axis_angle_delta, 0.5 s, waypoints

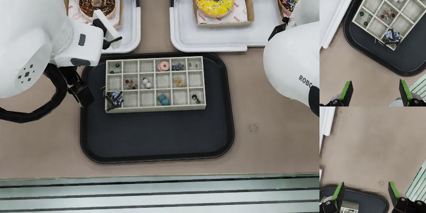R 352 -260 112, 0 0 -100, -94 -34 0, 83. L 339 180 110, -1 -1 -100, -78 -62 1, 83. Camera -3 3 866, 37 0 -93, -2 -100 -1

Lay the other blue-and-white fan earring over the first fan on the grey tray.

right position: 0.0 0.0 0.0
left position: 0.3 1.6 0.0; rotation: 0.01 -0.01 1.00 2.8; gripper: 8.3
